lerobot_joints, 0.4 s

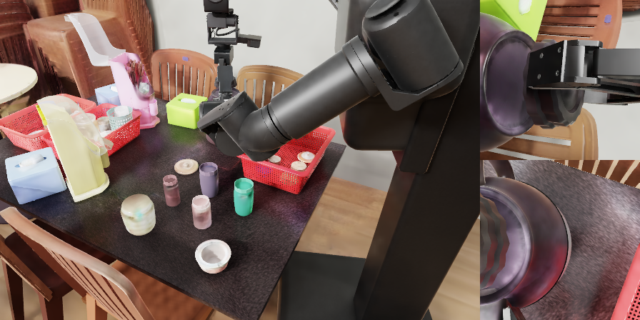R joints 44 -143 -4 -95 31 -40 8, 386 -389 224, -1 0 -100, 1 100 0, 80. L joints 126 179 86 -70 51 4 -2, 373 -313 175, 19 -92 -35, -98 -20 -1, 36. Camera 169 759 700, 12 -81 -57, -99 -14 0
{"right_j1.pos": 43.6, "right_j2.pos": -143.2, "right_j3.pos": -3.6, "right_j4.pos": -95.0, "right_j5.pos": 30.6, "right_j6.pos": -40.4, "right_j7.pos": 7.5, "right_grip.pos": 75, "left_j1.pos": 126.1, "left_j2.pos": 179.3, "left_j3.pos": 85.7, "left_j4.pos": -69.8, "left_j5.pos": 50.9, "left_j6.pos": 4.3, "left_j7.pos": -2.1, "left_grip.pos": 34}

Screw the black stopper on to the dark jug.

{"right_j1.pos": 45.1, "right_j2.pos": -143.3, "right_j3.pos": -4.1, "right_j4.pos": -94.6, "right_j5.pos": 30.8, "right_j6.pos": -39.4, "right_j7.pos": 7.5, "right_grip.pos": 63, "left_j1.pos": 126.1, "left_j2.pos": 179.3, "left_j3.pos": 85.7, "left_j4.pos": -69.8, "left_j5.pos": 50.9, "left_j6.pos": 4.3, "left_j7.pos": -2.1, "left_grip.pos": 18}
